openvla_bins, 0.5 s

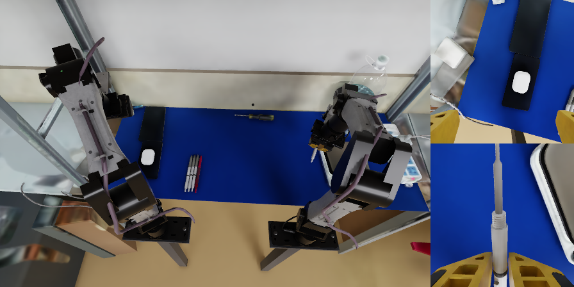R 346 7 848, -6 45 89, 90 41 -14, 11. L -297 -82 709, -8 16 98, 98 -18 11, 76. Camera 828, -1 -54 -84

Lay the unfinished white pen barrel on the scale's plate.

170 131 126 126 134 146 14 128 128 128 128 128 128 209
